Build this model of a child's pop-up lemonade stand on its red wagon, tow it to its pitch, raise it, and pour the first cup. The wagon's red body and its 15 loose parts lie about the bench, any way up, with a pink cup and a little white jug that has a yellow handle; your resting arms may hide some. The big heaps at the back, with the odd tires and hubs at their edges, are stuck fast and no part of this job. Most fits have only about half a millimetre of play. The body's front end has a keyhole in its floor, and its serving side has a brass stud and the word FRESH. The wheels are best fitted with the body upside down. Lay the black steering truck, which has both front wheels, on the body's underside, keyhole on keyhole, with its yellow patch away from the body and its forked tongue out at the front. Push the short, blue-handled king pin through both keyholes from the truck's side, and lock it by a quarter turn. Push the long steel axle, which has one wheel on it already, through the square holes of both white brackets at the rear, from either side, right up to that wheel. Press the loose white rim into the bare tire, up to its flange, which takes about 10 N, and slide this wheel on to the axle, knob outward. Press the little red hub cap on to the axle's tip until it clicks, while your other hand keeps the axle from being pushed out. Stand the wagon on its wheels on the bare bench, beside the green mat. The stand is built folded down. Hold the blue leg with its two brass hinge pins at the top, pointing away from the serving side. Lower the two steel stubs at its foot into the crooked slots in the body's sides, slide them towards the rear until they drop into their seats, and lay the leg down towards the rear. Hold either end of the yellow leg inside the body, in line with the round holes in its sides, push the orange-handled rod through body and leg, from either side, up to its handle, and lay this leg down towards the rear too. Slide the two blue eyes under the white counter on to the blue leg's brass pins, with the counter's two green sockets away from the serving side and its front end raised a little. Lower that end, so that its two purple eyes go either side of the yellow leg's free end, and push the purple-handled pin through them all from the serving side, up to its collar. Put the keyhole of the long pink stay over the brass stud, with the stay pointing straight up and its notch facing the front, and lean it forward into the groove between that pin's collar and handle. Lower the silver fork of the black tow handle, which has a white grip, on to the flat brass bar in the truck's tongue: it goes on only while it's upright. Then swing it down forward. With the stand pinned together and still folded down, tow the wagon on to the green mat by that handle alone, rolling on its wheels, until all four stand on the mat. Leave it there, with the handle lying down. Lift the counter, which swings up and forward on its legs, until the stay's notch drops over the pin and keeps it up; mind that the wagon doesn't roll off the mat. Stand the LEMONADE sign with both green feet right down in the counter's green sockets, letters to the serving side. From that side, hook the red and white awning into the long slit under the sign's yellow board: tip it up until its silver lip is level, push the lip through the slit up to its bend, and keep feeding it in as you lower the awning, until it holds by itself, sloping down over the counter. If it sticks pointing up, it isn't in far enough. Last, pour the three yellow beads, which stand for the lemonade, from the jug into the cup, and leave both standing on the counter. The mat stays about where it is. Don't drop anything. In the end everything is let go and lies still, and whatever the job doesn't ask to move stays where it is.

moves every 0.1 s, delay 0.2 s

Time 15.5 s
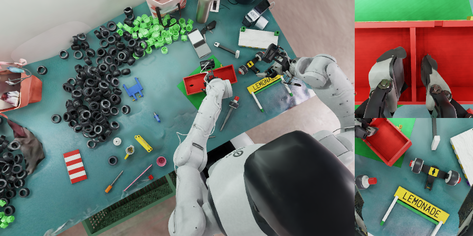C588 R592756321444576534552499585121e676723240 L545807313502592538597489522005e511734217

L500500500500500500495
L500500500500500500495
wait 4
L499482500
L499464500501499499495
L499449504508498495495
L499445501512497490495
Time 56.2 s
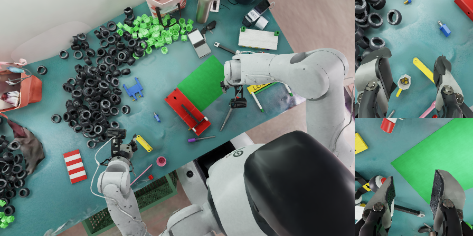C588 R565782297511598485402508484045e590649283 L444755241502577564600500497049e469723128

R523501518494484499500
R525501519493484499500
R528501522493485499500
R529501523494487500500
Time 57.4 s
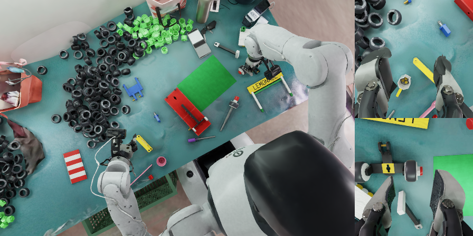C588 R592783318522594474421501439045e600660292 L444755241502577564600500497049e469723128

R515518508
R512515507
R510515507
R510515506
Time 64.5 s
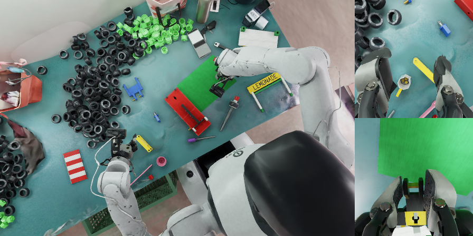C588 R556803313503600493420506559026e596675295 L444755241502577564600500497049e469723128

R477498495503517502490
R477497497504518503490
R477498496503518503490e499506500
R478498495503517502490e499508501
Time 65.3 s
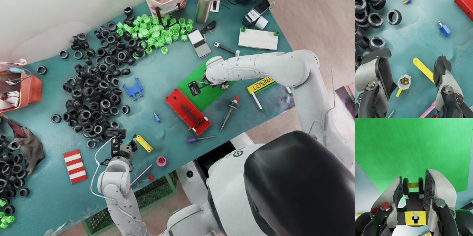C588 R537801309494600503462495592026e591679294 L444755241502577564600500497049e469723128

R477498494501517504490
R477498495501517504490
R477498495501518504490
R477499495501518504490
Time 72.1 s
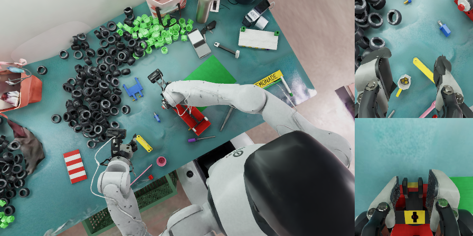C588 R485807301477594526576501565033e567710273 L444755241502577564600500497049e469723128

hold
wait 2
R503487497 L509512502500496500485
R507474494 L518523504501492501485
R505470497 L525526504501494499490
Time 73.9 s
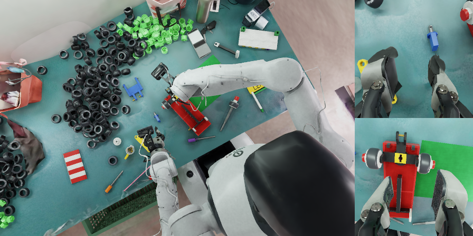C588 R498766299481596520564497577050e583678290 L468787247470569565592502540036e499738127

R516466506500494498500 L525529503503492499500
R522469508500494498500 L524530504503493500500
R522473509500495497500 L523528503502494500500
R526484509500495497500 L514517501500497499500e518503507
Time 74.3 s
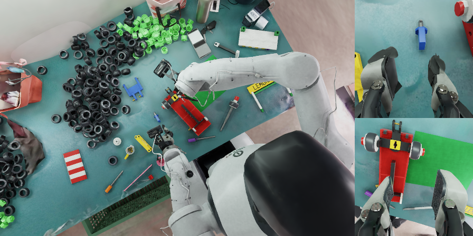C588 R505753300483597517557495582050e590668291 L476798249461565565586500551036e510741130

R532494510500494498500 L505506501e509501503
R537499510499494497500
R537499510499494497500
R537498510500494497500e533501507
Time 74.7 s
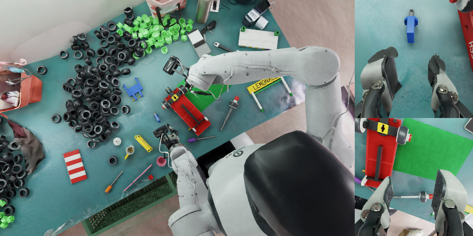C588 R517749303485598514549495587050e600663293 L480802249460565564585500553036e515742132

R537498510500495497500e534503506
R535499507498495498500
R536499508499494498500
R536499510499494498500
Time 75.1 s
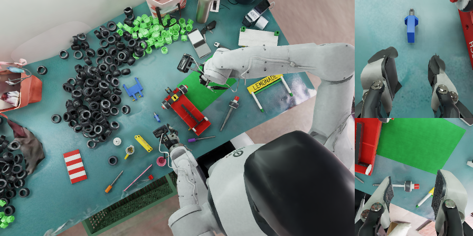C588 R531749306488599512541494591050e613663295 L480802249460565564585500553036e515742132

R536499509499494497500
R537498510499494497500
R536498509499494498500
R536499510499495498500
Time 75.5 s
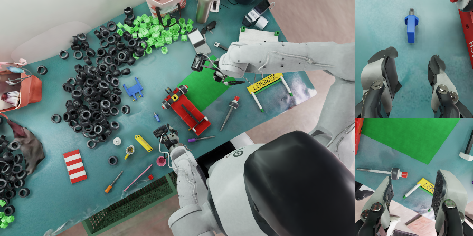C588 R544749309490599509532495595050e624663294 L480802249460565564585500553036e515742132

R537499509499495498500
R537498509499495498500
R536498509499494498500
R536499509499494498500
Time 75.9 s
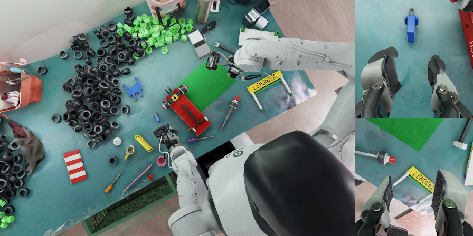C588 R561749313493600506522496597050e637663292 L480802249460565564585500553036e515742132

R536499509499495498500
R535503509499495498500
R535506508499495498500
R533508507498496498500
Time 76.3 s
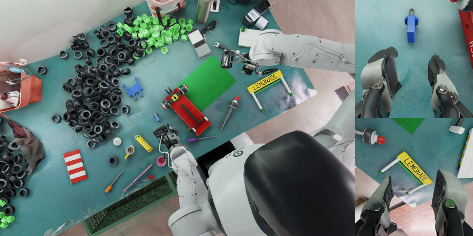C588 R575750316495600503512497599050e648665288 L480802249460565564585500553036e515742132

R520504505
R516505505500499499500
R516506505500497499500e507497494
R516506503e507496494
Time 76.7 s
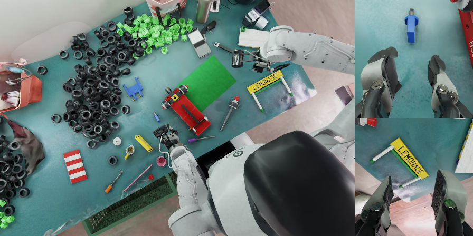C588 R585752318497600501507499600050e654668285 L480802249460565564585500553036e515742132

R513503504500499500500
R510503504
R508503503500499500500
R507503503
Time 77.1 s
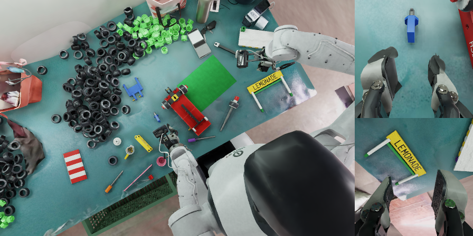C588 R590755319498600500505500600050e657668284 L480802249460565564585500553036e515742132

R507502503e500494498
R507502502500499499500e500493498
R507501503
R504501502
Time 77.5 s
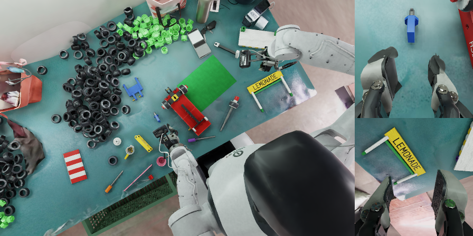C588 R593756319498600499503501600050e658668283 L480802249460565564585500553036e515742132

R503500502
R501499501
R501499501
hold
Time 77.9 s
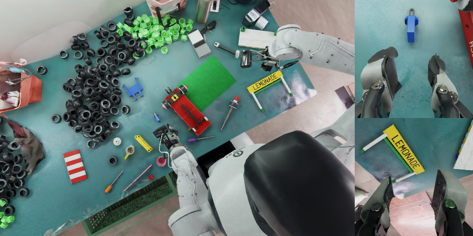C588 R594756320499600500503500600050e658667283 L480802249460565564585500553036e515742133

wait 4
L494508507
L488514513
L486514515500501500500
L489511513
L493506508
L495504507
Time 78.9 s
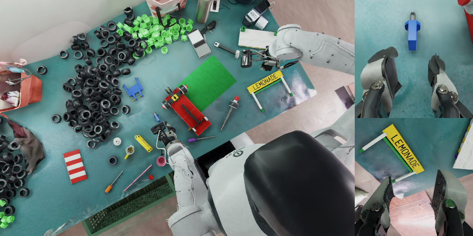C588 R594756320499600500503500600050e658667283 L476808254461566564585500552036e513745137

L495505508
L495505508
L496504507
L496503506
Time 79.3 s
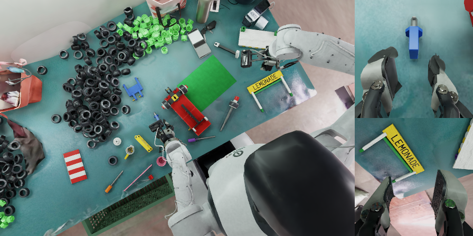C588 R594756320499600500503500600050e658667283 L474811256461566564585500552036e512746140

L496503506
L496503506
L498502505
L499500504
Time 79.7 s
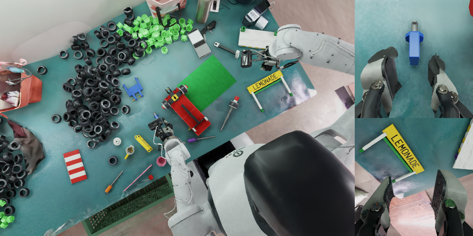C588 R594756320499600500503500600050e658667283 L473812258461566564585500552036e511747142

L499499502
hold
hold
hold
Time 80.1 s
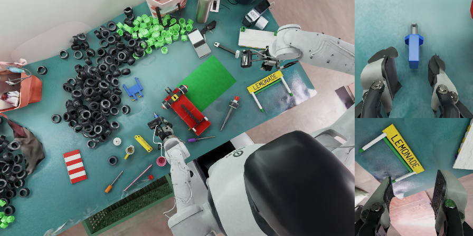C588 R594756320499600500503500600050e658667283 L473813259461566564585500552036e511748143

L499501503
L498502504
L498503503
L498502503
L499503503
L499503503
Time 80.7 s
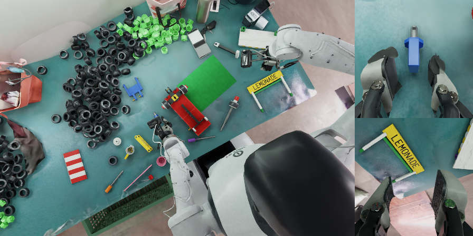C588 R594756320499600500503500600050e658667283 L472814260461566564585500552036e511748144

L499502502
hold
hold
hold
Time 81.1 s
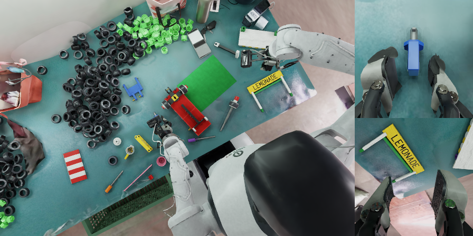C588 R594756320499600500503500600050e658667283 L471814261461566564585500552036e511748145

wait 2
L500499500
L500499500500500500465
L500500500500500500465
L500499500500500500478
L500499500500500500488
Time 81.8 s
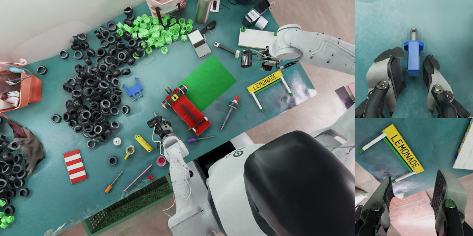C588 R594756320499600500503500600050e658667283 L471814261461566564585500552013e510748145

L500500500500500500488
L500500500500500501488
hold
hold
hold
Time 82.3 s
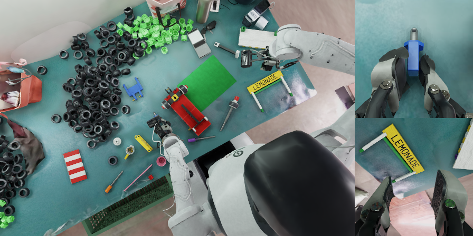C588 R594756320499600500503500600050e658667283 L471814261460566564585500553013e510748145

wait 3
L500480500501501500490
L500461500501502500490
L500452503505509501490
L502454504508515501490
L500457502508517502490
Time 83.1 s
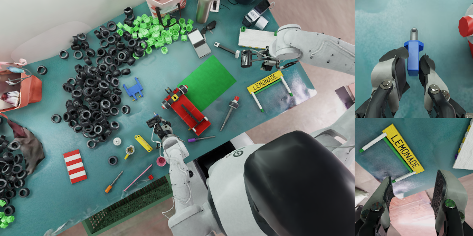C588 R594756320499600500503500600050e658667283 L473802262465564569588498547012e507746141

L500457502508517502490
L500457502508517503490
L500456502508517503490
L500457502507517504490
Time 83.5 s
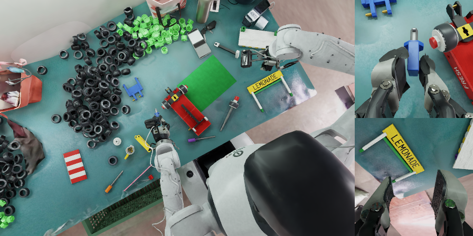C588 R594756320499600500503500600050e658667283 L474785263484554582597496522012e498741133

L499457502507517505490
L500457503507517506490
L500457503506517506490
L501456503506517506490
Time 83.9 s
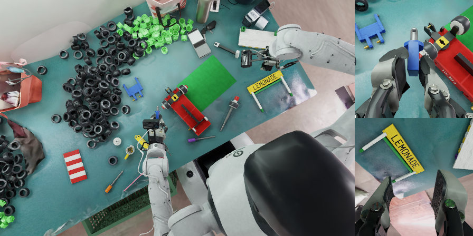C588 R594756320499600500503500600050e658667283 L476768264503546589600500496012e487736129

L499456504506516507490e477490504
L500456504506516508490e476491507
L500456504506516509490
L502468505506517509490
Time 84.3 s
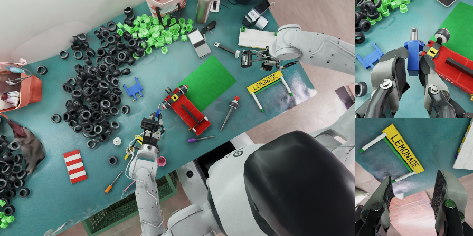C588 R594756320499600500503500600050e658667283 L477751265522539589596509472012e476731130

L503479507505517509490
L502492508504516509490
L504497509504516510490
L505500509503515510490
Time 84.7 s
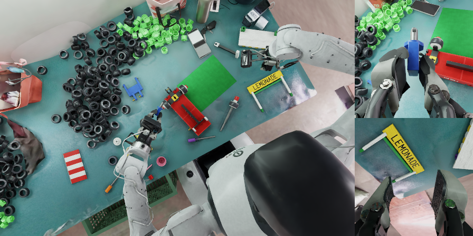C588 R594756320499600500503500600050e658667283 L479741267540537584584524450012e466727136

L506498509503515510490e473484519
L506498509503515511490e471480519
L505501508502515512490
L506500509503515512490
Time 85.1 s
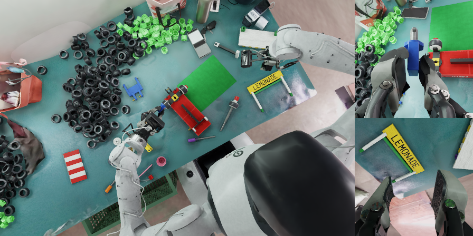C588 R594756320499600500503500600050e658667283 L482741270551539577568536436012e459724143

L505498510503514512490e482488524
L506497510502514512490e480482523
L504499508502514514490
L506498509502513514490
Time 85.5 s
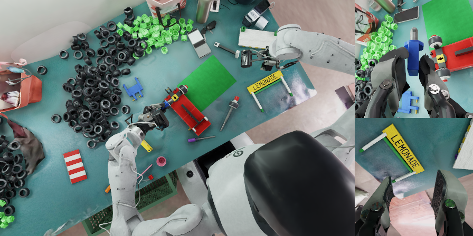C588 R594756320499600500503500600050e658667283 L485742274559548565542550424012e451719153

L506497510502512513490e482475524
L505498508501513515490e481470524
L503500508501512516490
L505498509501512515490
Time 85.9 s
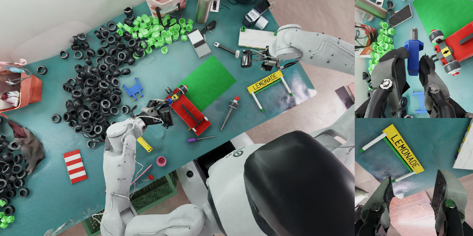C588 R594756320499600500503500600050e658667283 L488742277560559554516557420012e445712163

L506498509500511515490e489470526
L505498509500510517490
L504498509501510518490
L506498509501510517490
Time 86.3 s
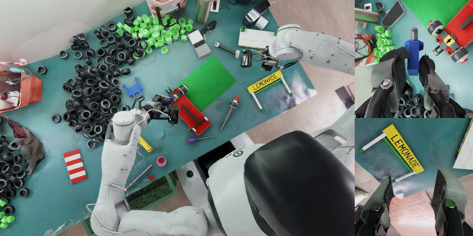C588 R594756320499600500503500600050e658667283 L491743280553572545490558419012e441701174

L506498509500510517490
L504498509500509518490
L503498510500508518490
L503513507500508518490
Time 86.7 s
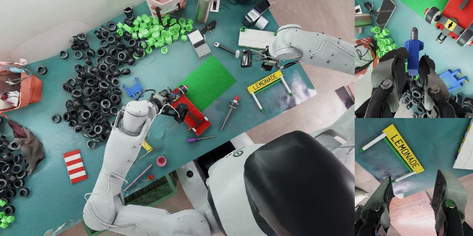C588 R594756320499600500503500600050e658667283 L493743283540583539465553423012e440690184

L502528505500507518490
L502522501499504511490e505489516
L504522500499504510490e506489517
L500528504500504515490
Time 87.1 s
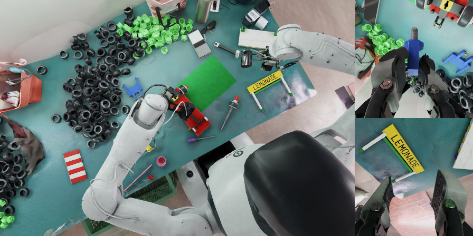C588 R594756320499600500503500600050e658667283 L495751285525590535448543426012e442683194

L503525501499504511490
L503526501498503510490
L500532503499503515490e514497527
L503527500499503511490e513494524
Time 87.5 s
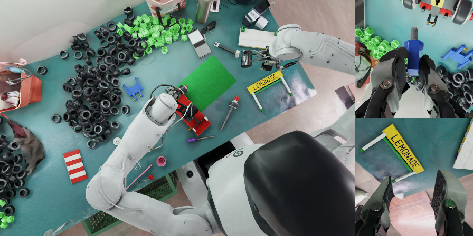C588 R594756320499600500503500600050e658667283 L494761287509593535438533429012e445681202

L501526501499503512490
L498531504499502516490
L504527500498502511490
L502524500498502510490
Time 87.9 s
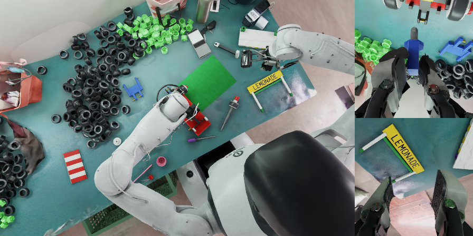C588 R594756320499600500503500600050e658667283 L495774288492594534430518431012e451682212

L499524502499501511490e521501523
L502524501499502510490
L499516502500501508490
L500513500499500505490
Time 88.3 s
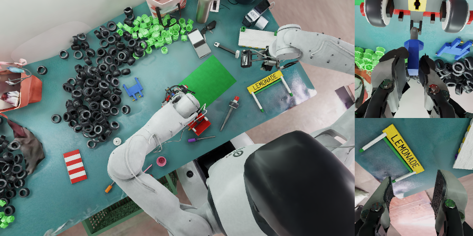C588 R594756320499600500503500600050e658667283 L496783288479592533426507433012e459684220

L501513499499500503490e515492513
L500511500e515487514
L496506503501501504490
L496505502500500503490
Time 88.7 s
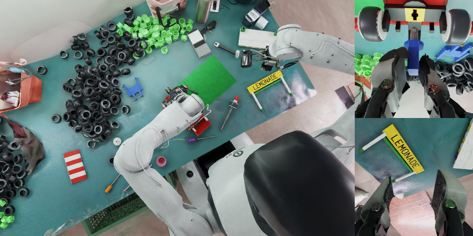C588 R594756320499600500503500600050e658667283 L497789288475592532426503433012e464684225

L500507500499500502490e512493509
L499508499e515490511
L498505502501501503490
L497502502
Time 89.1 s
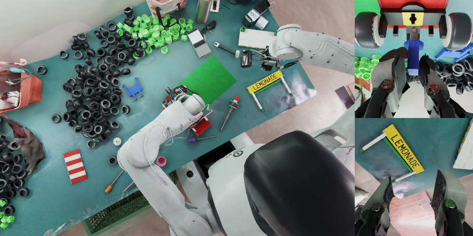C588 R594756320499600500503500600050e658667283 L496792288473591531426501433012e468682228

Le504496503
Le503496502
L498498501
L499499500
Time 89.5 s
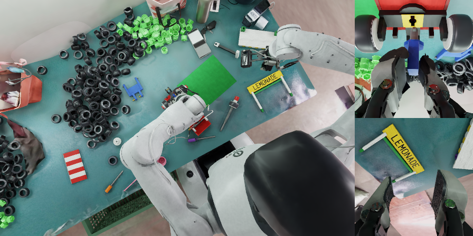C588 R594756320499600500503500600050e658667283 L496792289471590532426500433012e470681230

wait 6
L499502501
L499505502501500499490
L499508503
L499509501501499499490e512494508
L499508502e515492509
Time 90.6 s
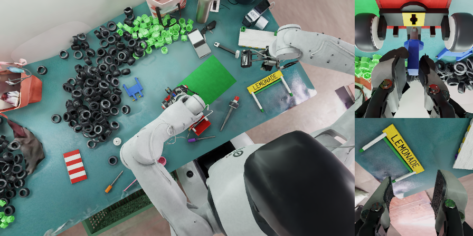C588 R594756320499600500503500600050e658667283 L495794289472590533426501433012e471680231

L497502503
L498500502
hold
hold
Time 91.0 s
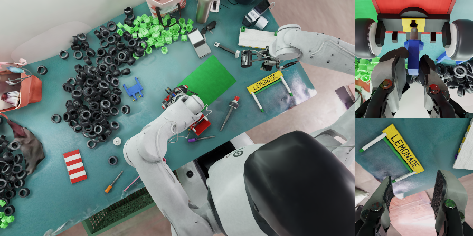C588 R594756320499600500503500600050e658667283 L495796290472590534426502433012e474679232

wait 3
L500502500
L500503500499500501490
L500504500
L501505499e509497505
L500505499e510496505
L499503501
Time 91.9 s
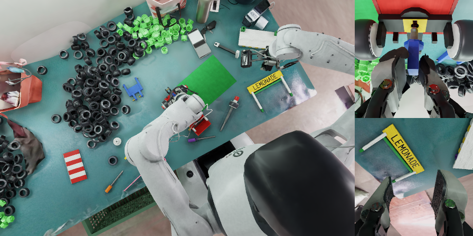C588 R594756320499600500503500600050e658667283 L496797290472590533426502432012e476679233

L499503500
L500504499
L500505499
L500505500e506500503
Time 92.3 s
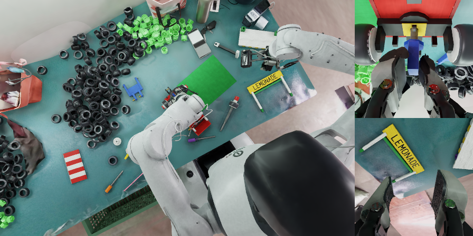C588 R594756320499600500503500600050e658667283 L495798290471590533426501433012e478679234

L500505500e507499503
L499504500
L499503500
L500504499
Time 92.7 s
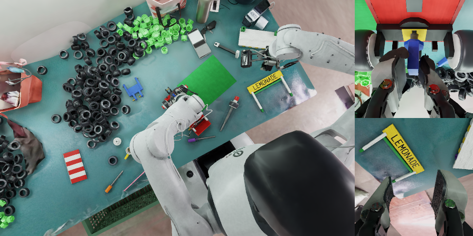C588 R594756320499600500503500600050e658667283 L495800290471590533426501433012e479679235

L500505499
L500505498499500500490
L500505498
L500505499
